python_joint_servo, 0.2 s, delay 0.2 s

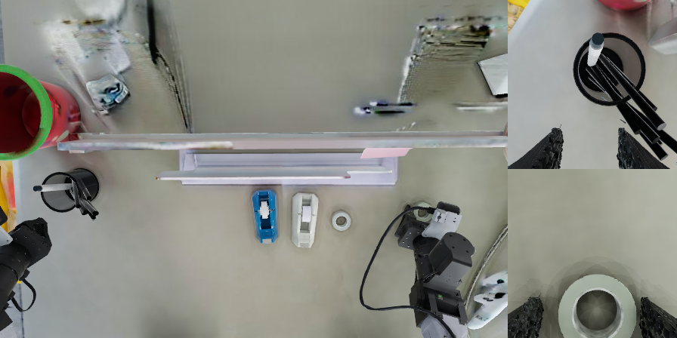R joints -16 98 40 2 -1 -1, 358 -333 14, 54 -15 -83, -27 -96 0, 64. L joints 34 110 109 -69 3 -1, 370 468 205, 31 14 -94, 54 -84 5, 37. Camera 563 6 946, -11 5 -99, -1 -100 -5
right.servo_j([-0.277, 1.710, 0.698, 0.036, -0.015, -0.009])
right.gripper.move(0.064)
left.servo_j([0.587, 1.924, 1.909, -1.205, 0.060, -0.011])
left.gripper.move(0.037)

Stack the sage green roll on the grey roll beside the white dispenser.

right.gripper.move(0.065)
left.servo_j([0.585, 1.863, 1.881, -1.195, 0.064, -0.015])
left.gripper.move(0.038)
